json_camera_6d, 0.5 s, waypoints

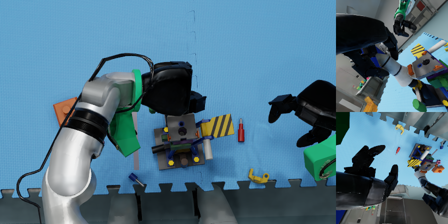R 222 33 880, -33 44 84, -77 -63 2, 54, tips -5 50 136, -7 113 134, -43 38 56. L 20 -42 898, 24 -32 91, -92 -38 11, 37, tips 9 -63 134, 7 -105 135, -37 -38 67. Camera 1040, 0 -29 -96
{"right": {"position": [0.222, 0.033, 0.880], "rotation": [-0.539, 0.639, -0.548, -0.774, -0.633, 0.023], "gripper": 0.054, "thumb": [-0.005, 0.050, 0.136], "index": [-0.007, 0.113, 0.134], "middle": [-0.043, 0.038, 0.056]}, "left": {"position": [0.020, -0.042, 0.898], "rotation": [-0.314, 0.866, 0.389, -0.919, -0.380, 0.106], "gripper": 0.037, "thumb": [0.009, -0.063, 0.134], "index": [0.007, -0.105, 0.135], "middle": [-0.037, -0.038, 0.067]}}

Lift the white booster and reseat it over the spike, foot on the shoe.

{"right": {"position": [0.222, 0.033, 0.881], "rotation": [-0.544, 0.636, -0.547, -0.772, -0.635, 0.029], "gripper": 0.060, "thumb": [-0.004, 0.051, 0.136], "index": [-0.006, 0.112, 0.134], "middle": [-0.043, 0.038, 0.056]}, "left": {"position": [0.020, -0.041, 0.903], "rotation": [-0.304, 0.870, 0.388, -0.922, -0.371, 0.109], "gripper": 0.000, "thumb": [0.010, -0.064, 0.134], "index": [0.007, -0.106, 0.135], "middle": [-0.037, -0.038, 0.067]}}
